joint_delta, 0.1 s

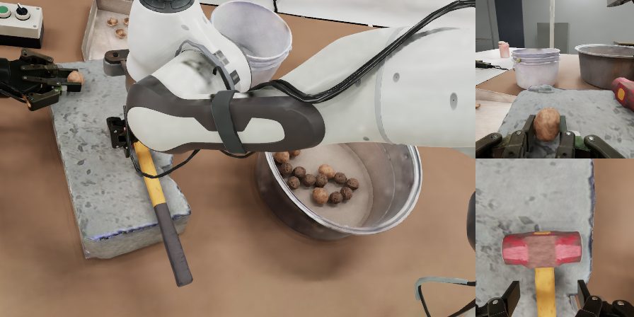R joints 52 25 -5 -106 3 129 31, 424 -52 131, 0 -2 -100, 27 -96 2, 70. L joints -62 49 42 -114 -133 97 140, 586 89 117, 21 -96 -18, -98 -22 2, 31. Camera -18 11 847, 49 -28 -83, -12 -96 25

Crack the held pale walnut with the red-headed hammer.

R495515506495510529488499 L503510491497474500523469
